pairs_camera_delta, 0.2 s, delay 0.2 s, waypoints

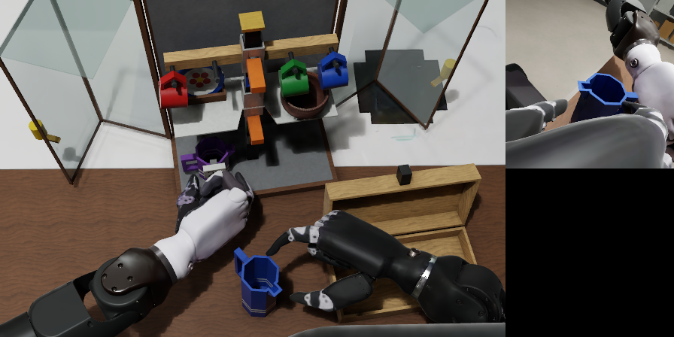R 42 134 764, -86 49 14, -48 -87 12, 55, tips -26 83 165, -28 156 171, -36 102 114, -47 103 106, -63 105 95. L -53 16 875, -18 -68 71, 98 -6 19, 52, tips 15 97 155, 12 169 153, 27 113 100, 43 111 100, 65 111 101. Camera 858, 0 -46 -89

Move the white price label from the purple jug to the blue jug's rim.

R: position x=+0 y=+1 z=+0 rotation rx=+0.2 ry=-0.3 rz=-0.6 grip=+6 thumb thumb_x=+0 thumb_y=+1 thumb_z=+0 index index_x=+0 index_y=+0 index_z=+0 | L: position x=+0 y=-8 z=+11 rotation rx=+0.4 ry=+0.2 rz=-0.3 grip=-3 thumb thumb_x=+0 thumb_y=+0 thumb_z=+0 index index_x=+0 index_y=+0 index_z=+0 middle middle_x=+0 middle_y=+0 middle_z=+0
